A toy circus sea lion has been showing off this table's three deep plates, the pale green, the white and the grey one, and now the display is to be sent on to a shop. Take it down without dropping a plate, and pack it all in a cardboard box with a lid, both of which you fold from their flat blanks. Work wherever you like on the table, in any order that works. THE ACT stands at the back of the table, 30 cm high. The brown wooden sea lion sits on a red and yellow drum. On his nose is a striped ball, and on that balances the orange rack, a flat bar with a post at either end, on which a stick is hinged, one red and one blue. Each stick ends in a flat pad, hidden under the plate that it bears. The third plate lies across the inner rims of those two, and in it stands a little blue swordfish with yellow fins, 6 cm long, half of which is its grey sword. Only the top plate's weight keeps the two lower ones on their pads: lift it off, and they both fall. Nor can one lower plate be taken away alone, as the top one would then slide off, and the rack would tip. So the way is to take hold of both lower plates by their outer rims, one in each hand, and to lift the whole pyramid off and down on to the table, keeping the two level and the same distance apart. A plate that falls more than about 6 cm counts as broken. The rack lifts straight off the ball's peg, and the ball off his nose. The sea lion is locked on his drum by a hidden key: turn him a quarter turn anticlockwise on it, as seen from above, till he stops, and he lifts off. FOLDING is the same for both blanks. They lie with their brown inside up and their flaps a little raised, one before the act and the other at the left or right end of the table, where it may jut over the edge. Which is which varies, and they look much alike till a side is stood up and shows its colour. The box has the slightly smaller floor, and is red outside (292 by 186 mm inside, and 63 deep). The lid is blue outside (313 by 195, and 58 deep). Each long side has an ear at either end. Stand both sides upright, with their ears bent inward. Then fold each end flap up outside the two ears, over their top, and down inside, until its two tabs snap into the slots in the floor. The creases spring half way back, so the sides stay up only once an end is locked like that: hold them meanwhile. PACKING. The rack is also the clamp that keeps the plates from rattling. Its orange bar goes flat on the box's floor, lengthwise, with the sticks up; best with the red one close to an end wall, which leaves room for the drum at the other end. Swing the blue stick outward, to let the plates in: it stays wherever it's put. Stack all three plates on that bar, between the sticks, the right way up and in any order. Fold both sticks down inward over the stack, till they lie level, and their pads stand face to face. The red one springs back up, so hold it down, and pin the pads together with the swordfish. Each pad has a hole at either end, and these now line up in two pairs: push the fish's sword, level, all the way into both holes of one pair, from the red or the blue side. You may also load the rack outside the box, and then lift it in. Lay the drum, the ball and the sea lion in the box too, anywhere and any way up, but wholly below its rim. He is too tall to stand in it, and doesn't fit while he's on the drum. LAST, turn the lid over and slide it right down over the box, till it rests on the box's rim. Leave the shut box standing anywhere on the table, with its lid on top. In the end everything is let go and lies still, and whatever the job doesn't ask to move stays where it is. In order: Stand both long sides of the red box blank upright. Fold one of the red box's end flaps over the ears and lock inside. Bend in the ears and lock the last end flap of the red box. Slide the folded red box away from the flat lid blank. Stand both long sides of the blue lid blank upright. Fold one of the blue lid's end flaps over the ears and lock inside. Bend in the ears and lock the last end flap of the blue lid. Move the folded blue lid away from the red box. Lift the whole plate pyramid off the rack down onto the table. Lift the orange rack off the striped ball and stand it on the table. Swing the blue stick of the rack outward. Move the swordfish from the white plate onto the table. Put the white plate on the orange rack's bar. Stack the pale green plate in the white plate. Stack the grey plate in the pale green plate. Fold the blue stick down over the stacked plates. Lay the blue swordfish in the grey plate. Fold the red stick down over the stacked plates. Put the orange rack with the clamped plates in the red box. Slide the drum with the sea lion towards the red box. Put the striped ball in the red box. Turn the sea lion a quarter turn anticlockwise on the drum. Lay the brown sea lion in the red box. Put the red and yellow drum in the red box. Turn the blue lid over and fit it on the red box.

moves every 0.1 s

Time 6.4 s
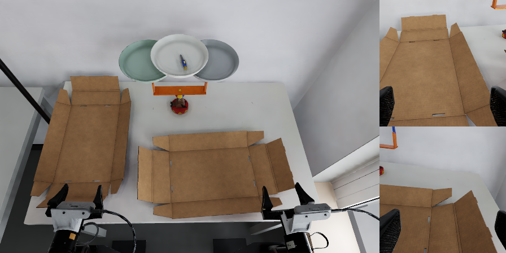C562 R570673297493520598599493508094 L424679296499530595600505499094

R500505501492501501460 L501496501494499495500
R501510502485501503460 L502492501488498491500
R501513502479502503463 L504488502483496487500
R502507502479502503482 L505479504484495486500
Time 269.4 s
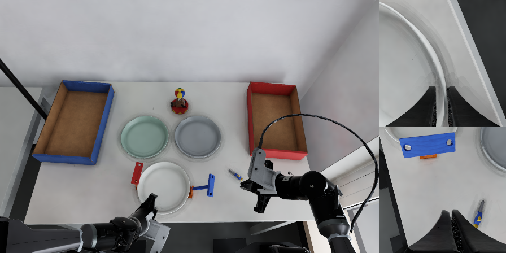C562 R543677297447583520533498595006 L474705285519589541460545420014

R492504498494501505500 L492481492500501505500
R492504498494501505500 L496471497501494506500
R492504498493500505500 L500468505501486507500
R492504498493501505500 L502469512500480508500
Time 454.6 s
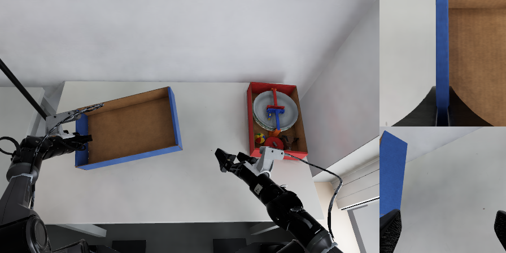C562 R530665317451544576578561515093 L413685337515583553596475512008

R475483488507495517500 L503493510504497495492
R475483486506493518500 L502493510504496495492
R473482481506491520500 L502493510504496496492
R476484485506492517500 L502493510504496496492
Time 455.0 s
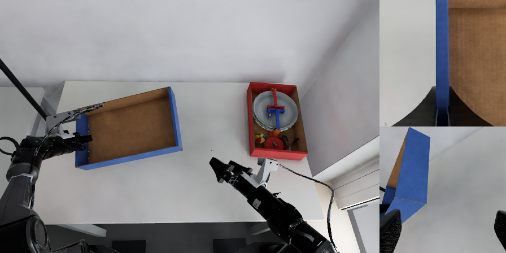C562 R524663310440534573564574519093 L413685337515583553596475512008

R474483480505490518500 L502493510504496495492
R472482475504488519500 L502493510504497496492
R476483481504490516500 L502493510504497496492
R476484479503489517500 L503493510504497495492
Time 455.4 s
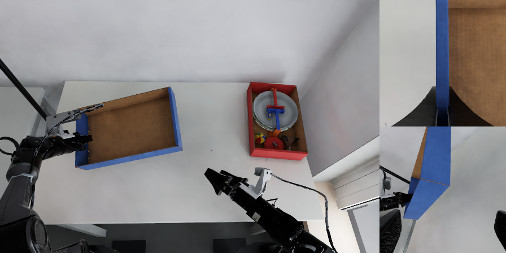C562 R519662302431525567552582523093 L413685337515583553596475512008

R476484476502488517500 L503493510504497495492
R478484478502489516500 L503493510504497495492
R480484480501490514500 L502493510504496496492
R482485482501490513500 L502493510504496496492
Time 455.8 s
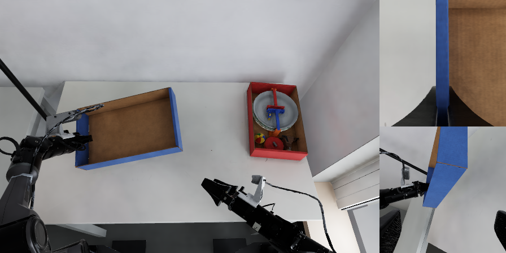C562 R515661294421517559538589524093 L414685337516583553596475511008

R483486484501491512500 L502493510504496495492
R484486486501492511500 L502493510504497496492
R485486488502493510500 L502493510504497496492
R487486491502494509500 L502493510504496495492
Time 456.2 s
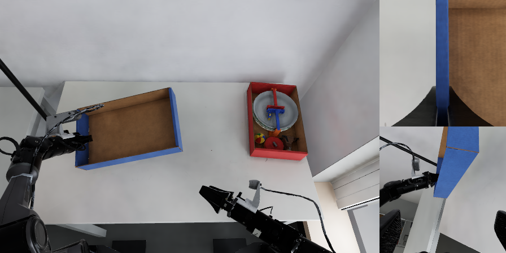C562 R512660290417513554530592524093 L414685337516583553596475511008

R488487493502495509500 L502493510504496495492
R488487492502495508500 L502493510504496495492
R488488491502494508500 L503494510504497496492
R488488492502495508500 L503494510504497496492
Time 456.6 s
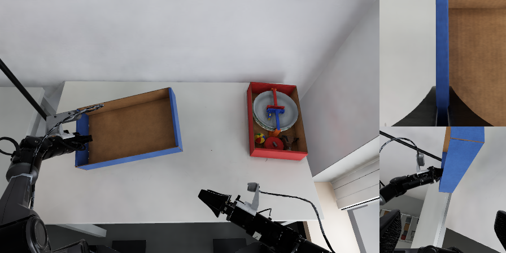C562 R511660287414511551526594523093 L414685337516583553596475511008

R490488495502496507500 L503494510504496495492
R491487498503497506500 L503493510504496495492
R492488500503498505500 L502493510504496495492
R492488500504498505500 L502493510504496496492
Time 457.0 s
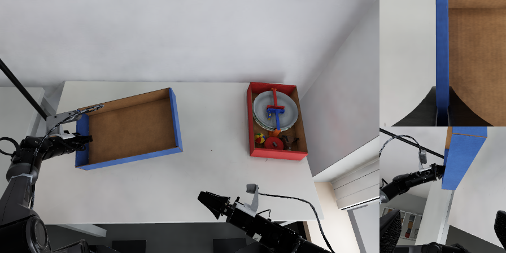C562 R511660286414511549524594522093 L414685337516583553596475511008

R492488500504498505500 L502493510504496496492
R492488500504498505500 L502493510504496495492
R492488500504498505500 L502493510504496496492
R492488501504498505500 L502493510504496496492
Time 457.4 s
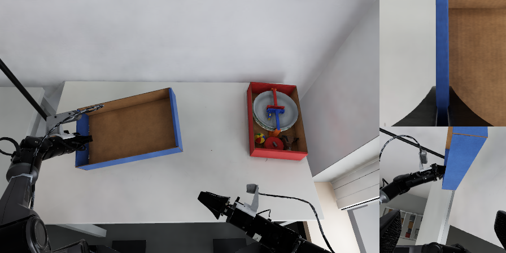C562 R511660286413510549524594523093 L414685337516583553596475511008

R492488501504498505500 L502493510504496496492
R492488500504498504500 L502493510504497496492
R492489501503498504500 L502493510504497496492
R492489501504498504500 L502493510504496496492
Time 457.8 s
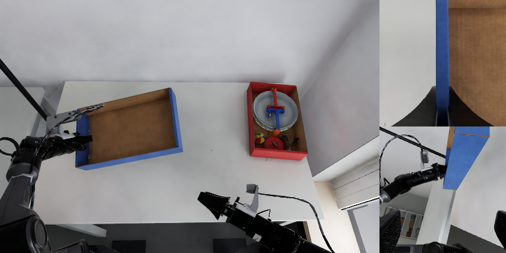C562 R510660286413510549523594523093 L414685337516583553596475511008

R493490501503499504500 L502493510504496496492
R493489501503499504500 L502493510504496496492
R493489501504499504500 L502493510504496496492
R493490502503499504500 L502493510504497496492
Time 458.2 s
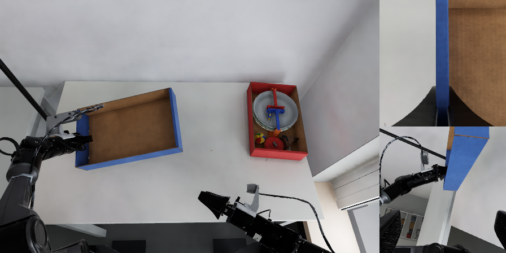C562 R511660286414509549523595523093 L414685337516583553596475511008

R492490501504498504500 L502493510504497496492
R492490501503498504500 L502493510504496496492
R492490500503498504500 L502493510504496495492
R492490501503498504500 L502493510504496495492
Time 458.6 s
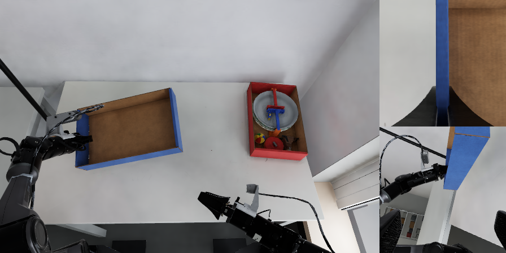C562 R511660286413509549523595523093 L414685337516583553596475511008

R492490501504498504500 L502493510504496496492
R492490501503498504500 L502493510504496496492
R493490501504499504500 L502493510504496496492
R493490502503499504500 L502493510504497496492
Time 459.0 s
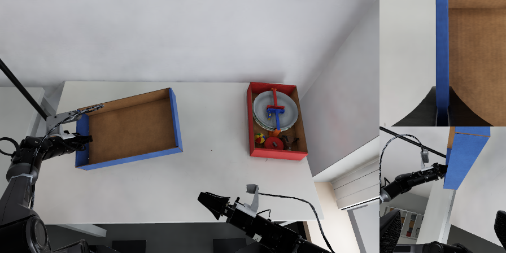C562 R511660286413509549523594523093 L414685337516583553596475511008

R493490502504499504500 L502493510504497496492
R492490501503498504500 L502493510504496496492
R492489500503498504500 L502493510504496496492
R492489501503498504500 L502493510504496495492
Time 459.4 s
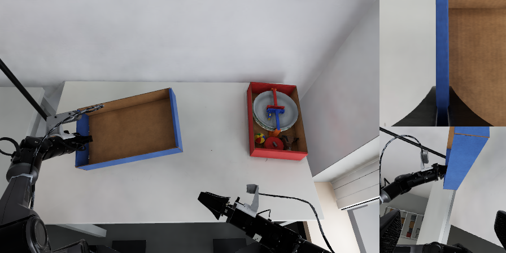C562 R511660286413509549523595523093 L414685337516583553596475510008

R492489501504498504500 L502493510504496496492
R492489501503499504500 L502493510504496496492
R492489502503499504500 L502493510504496496492
R493489502504499504500 L502493510504497496492
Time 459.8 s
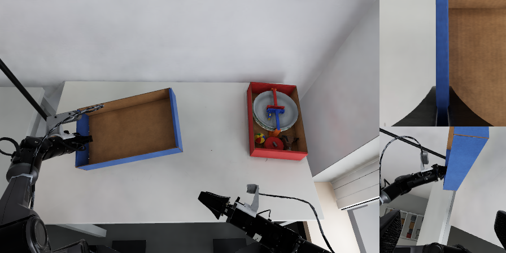C562 R511660286413509549523595523093 L414685337516583553596475510008

R492489501504498504500 L502493510504497496492
R492490501504498504500 L502493510504496496492
R492489501503498504500 L502493510504496496492
R492489501503498504500 L502493510504496496492
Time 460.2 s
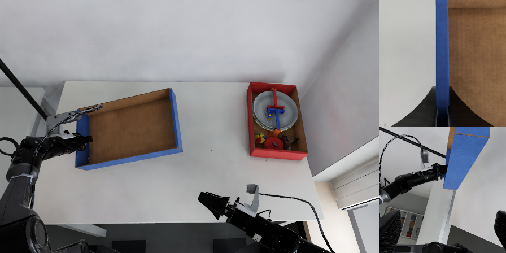C562 R511660285413509549523595523093 L414685336516583553596475510008

R492490501503499504500 L502493510504496496492
R492489502504499504500 L502492510504496496492
R493489502504499504500 L502493510504496496492
R492490502503498504500 L502493511504496496492
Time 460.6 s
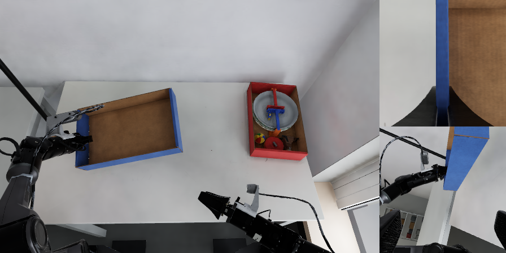C562 R511660286413509549523595523093 L414685336516583553596475510008

R492490501503498504500 L502493510504496496492
R492490501503498504500 L502492510504496496492
R492489501504499504500 L502492511504496496492
R492489501504499504500 L502492511504496496492
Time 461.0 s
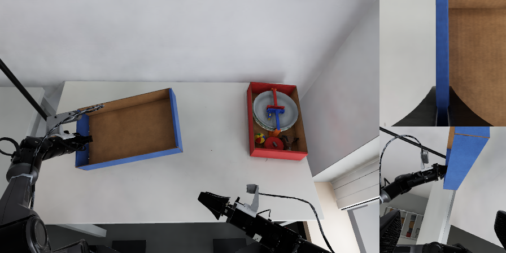C562 R511660286413509549523594523093 L414685336516583553596475510008

R493490502504499504500 L502492510504496496492
R493490502503498504500 L502493510504496496492
R492490501503498504500 L502493510504496496492
R492489501503498504500 L502493510504496496492
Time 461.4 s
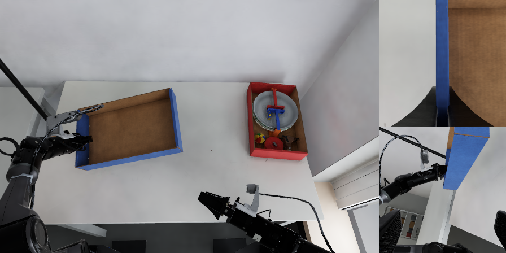C562 R511660286413509549523595523093 L414685336516583553596475510008

R492489501504498504500 L502492511504496496492
R492489501504498504500 L502492510504496496492
R492489501503499504500 L501493510504497496492
R492489502503499504500 L501493510503497496492
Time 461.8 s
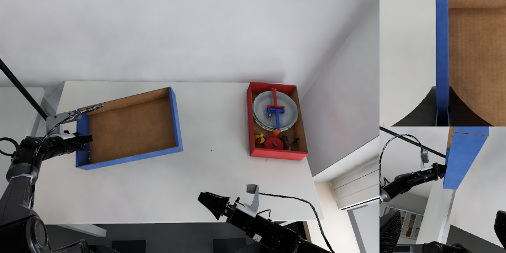C562 R511660286413509549523594523093 L414685337517583554596474511008

R492489502503499504500 L501493509503497497492
R492489501503498504500 L501494509503497497492
R492489501504498504500 L501493509503497497492
R492489501504498504500 L501493509503497497492
